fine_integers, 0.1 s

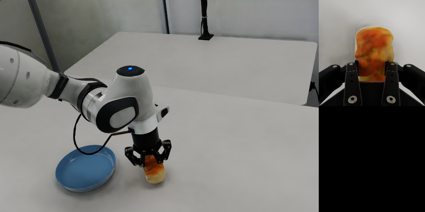R 542 -153 33, 2 1 -100, 60 -80 1, 40. Camera -12 -619 736, 67 49 -55, 51 -85 -13
54177,-15321,3348,-29777,-9955,-367,3968

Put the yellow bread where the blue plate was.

57306,-12479,5386,-29792,-9827,9,21
